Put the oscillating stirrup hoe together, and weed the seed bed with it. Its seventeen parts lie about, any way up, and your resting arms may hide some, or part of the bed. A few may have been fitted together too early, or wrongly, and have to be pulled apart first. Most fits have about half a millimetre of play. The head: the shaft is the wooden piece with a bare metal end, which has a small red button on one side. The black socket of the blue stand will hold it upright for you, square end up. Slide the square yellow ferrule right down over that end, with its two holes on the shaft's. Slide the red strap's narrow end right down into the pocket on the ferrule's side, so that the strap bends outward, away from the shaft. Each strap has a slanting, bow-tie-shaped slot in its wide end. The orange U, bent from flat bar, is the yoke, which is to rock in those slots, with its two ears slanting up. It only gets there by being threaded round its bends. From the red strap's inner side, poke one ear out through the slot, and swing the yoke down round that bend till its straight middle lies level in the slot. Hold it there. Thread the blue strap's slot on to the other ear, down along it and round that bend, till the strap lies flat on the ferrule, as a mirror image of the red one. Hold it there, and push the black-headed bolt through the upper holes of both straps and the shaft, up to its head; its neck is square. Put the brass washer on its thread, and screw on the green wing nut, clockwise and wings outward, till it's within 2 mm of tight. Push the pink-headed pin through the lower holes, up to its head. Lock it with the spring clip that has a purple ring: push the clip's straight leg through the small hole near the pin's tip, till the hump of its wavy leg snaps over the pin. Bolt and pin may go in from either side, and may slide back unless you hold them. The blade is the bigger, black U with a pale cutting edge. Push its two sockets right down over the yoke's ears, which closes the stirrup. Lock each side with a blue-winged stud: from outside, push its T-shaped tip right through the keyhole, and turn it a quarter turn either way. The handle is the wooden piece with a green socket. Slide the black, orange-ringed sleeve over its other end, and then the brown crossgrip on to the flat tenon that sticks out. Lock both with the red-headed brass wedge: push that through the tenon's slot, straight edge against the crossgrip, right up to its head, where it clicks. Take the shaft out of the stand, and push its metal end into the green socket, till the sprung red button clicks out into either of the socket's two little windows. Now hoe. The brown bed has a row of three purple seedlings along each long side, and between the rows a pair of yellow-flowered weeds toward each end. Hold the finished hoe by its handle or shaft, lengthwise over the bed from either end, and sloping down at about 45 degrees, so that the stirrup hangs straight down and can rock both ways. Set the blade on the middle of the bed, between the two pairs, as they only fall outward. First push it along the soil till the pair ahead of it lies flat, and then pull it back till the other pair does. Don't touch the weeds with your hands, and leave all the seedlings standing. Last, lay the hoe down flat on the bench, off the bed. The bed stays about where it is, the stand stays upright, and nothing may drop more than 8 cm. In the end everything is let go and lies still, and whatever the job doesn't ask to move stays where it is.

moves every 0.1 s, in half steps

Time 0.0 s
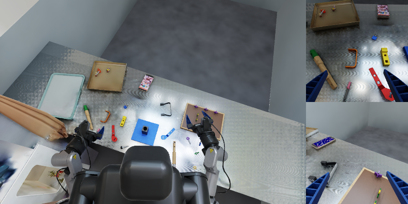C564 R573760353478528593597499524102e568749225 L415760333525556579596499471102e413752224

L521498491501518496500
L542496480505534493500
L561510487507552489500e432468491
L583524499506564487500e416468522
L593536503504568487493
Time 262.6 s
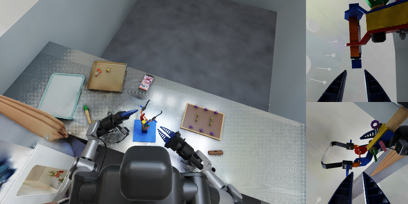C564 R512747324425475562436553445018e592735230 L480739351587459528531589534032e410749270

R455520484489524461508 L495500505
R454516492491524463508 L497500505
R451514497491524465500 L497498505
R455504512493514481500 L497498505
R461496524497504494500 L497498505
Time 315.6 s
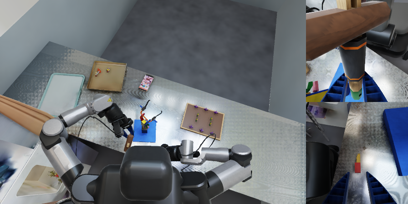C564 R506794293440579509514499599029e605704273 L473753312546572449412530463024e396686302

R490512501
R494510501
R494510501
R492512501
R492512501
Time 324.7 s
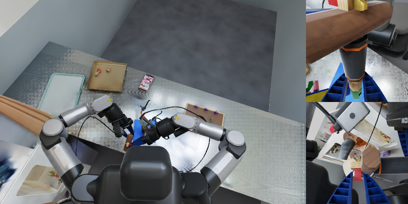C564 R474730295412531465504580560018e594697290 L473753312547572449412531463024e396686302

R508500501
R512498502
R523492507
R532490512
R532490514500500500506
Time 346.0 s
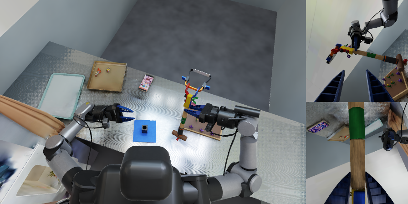C564 R547705340422547542442473423024e608712256 L479717334594472483513580442038e389715289

R547486532551480444490 L510526517493488511500
R543490530549478445490 L515528508491488511500
R541492533549478445490 L519530503492488513500
R537496533547478443490 L522532499492488515500
R535498534547478443490 L524534497492488515500
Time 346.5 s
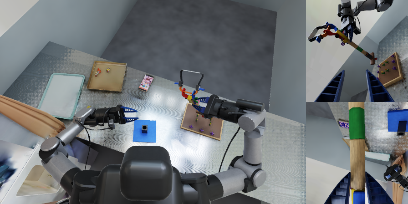C564 R558705348442562552464538415024e609704262 L484724337599483496510578438038e385714286

R533500532544476441490 L527534492490488516500
R530502530542476442490 L531536490490488516500
R526502531542474440490 L534536485490486516500
R524506531540474438490 L534538485490486516500
R524508529538476436490 L536538485490488516500
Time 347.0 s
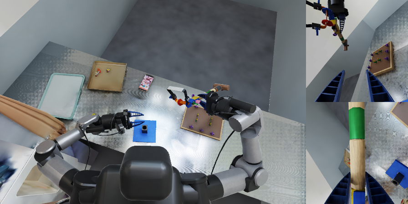C564 R566707356465566566517574435024e610701262 L492734335599498510508573433038e381712282

R524510527536476436490 L539538487492488515500
R522514525533476435490 L540536486492488515500
R520516526531478433490 L541536488490486516500
R517518522531478433490 L541534492492488513500
R517518518529478431490e503512479 L544532494493490511500
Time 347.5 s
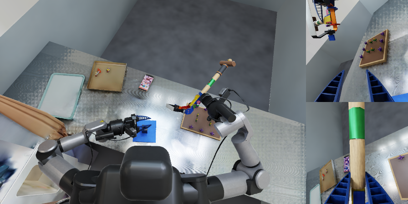C564 R572711363489558581573560467024e611702258 L502744333597513522507569428038e383714283

R516522514527480432490 L542534500493490511500
R514522514527480432490 L541532502493492511500
R513524508527482430490 L540530509493492511500
R511526505527484430490 L540528513495492509500
R508528501525486430490 L537526519495494509500
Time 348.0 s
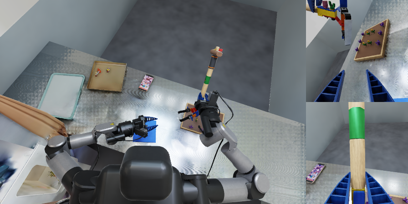C564 R576716366507535593599505490024e610707250 L512753336592524530507566425038e390717289

R510530499525488430490 L534528526495494509500
R507530495525490436490 L530526530497496506500
R509532491526494440490 L530526530497496505500
R508530487527498444490 L526522539499496504500
R510532486525500448490e467558450 L526520539498498502500
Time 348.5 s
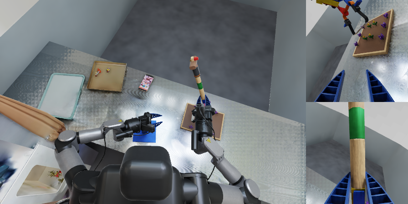C564 R578720365513502599586451490024e605721239 L520759344590529533507564423038e399719296

R512530486524502452490e461556453 L522518541
R512528484524502456490 L520518540498498502500
R512522486520504469490 L516516542
R513520490513504478490 L516512540
R510508497507504489490 L509506523
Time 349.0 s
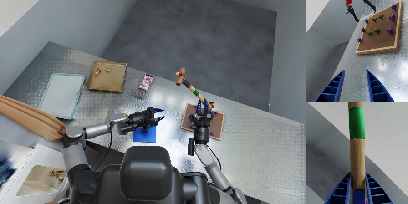C564 R579724362511480597568430478024e595733230 L524763355589531534507563423038e407719301

R508504499 L505502505
R504496499
R502494502
R504494501
R504494501
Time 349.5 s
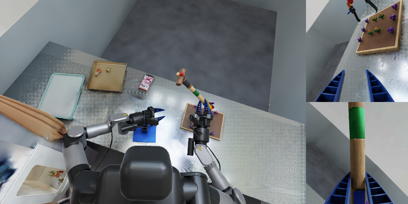C564 R579725361512480597568430478024e594733230 L524763355589531534507563423038e408719301

R504494501
R504494499
R504494499
R504496501
R502496502
R502496500
R502494500
R502496500
R502496500
R502496500
R502496500
R502496500
R502496500
R502496500
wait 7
R499528494
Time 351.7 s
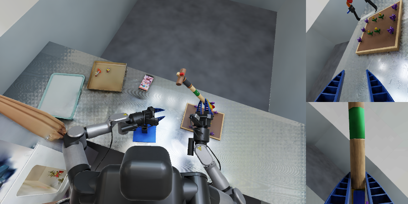C564 R580724361512479597567429476024e594734230 L524763355589531533507563423038e408719301

R499552490
R499566490496502501490
R499538494
R500530498
R500532500
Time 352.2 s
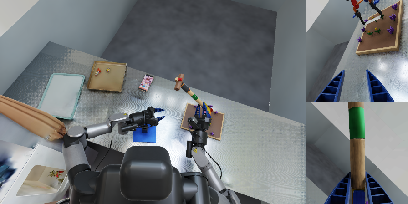C564 R579734360512479597566429476024e590737228 L524763355589531533507563423038e408719301

R500536500
R500526502
R500520502
R500514500
R500512500
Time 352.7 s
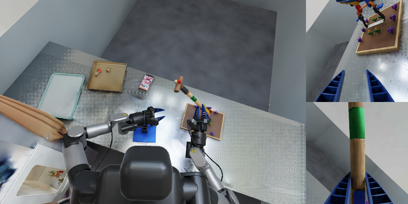C564 R579740360513479597566429476024e589738228 L524763355589531533507563423038e408719301

R500514500
R498516500
R498516502
R500510502
R500504500
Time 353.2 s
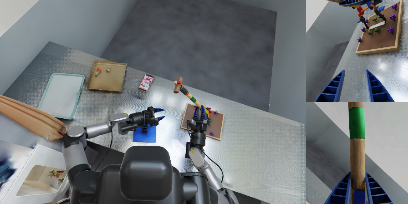C564 R579742360513480597566429476024e588739229 L524763355589531533507563423038e408719301

hold
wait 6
R498510502
R498520502
R500518502
R500510500
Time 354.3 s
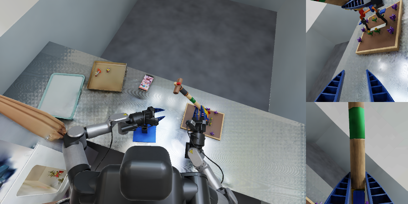C564 R579745360513480597566429476024e588739229 L524763355589531533507563423038e408719301

R508502497
R516500496
R520498495
R519496493
R517494494
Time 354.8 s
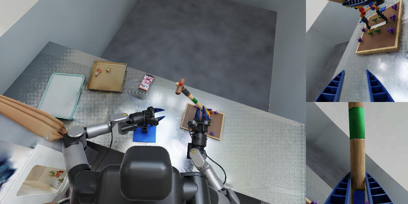C564 R582744359513479597566429476024e590737228 L524763355589531533507563423038e408719301

R515494494
R521498493
R529500490
R533500489
R535502489
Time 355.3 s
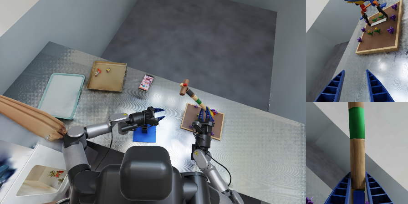C564 R588743357512479597567430476024e593734227 L524763355589531533507563423038e408719301

R535502489
R535502489
R533500489
R533502487
R531502490
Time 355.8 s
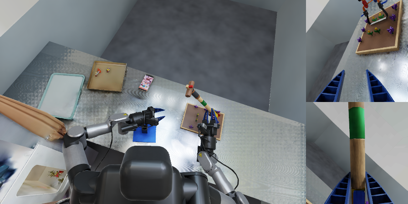C564 R595744354512480597567430477024e596730225 L524763355589531533507563423038e408719301

R527502492e503492492
R523500493e501496492
R517500494
R514502496
R514500496
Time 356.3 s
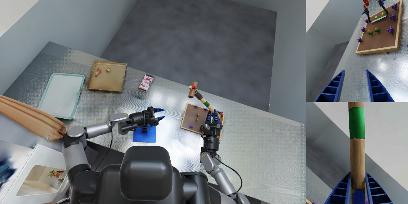C564 R599744353512480597567429477024e597728224 L524763355589531533507563423038e408719301

R517500494
R517500494
R516500496
R510500497
R506500497
